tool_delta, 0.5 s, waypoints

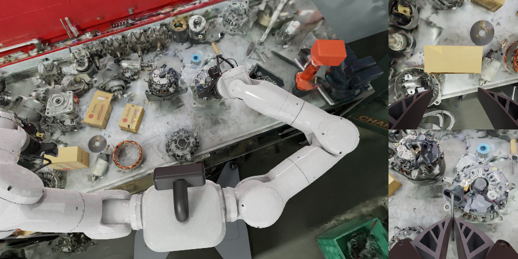R 52 919 499, -33 86 38, 87 12 48, 4. L -548 917 238, 0 100 0, 99 0 12, 70. Camera 1150, -1 94 35, 100 1 0

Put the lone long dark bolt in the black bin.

R485696441499500501496 L500500500500500500501
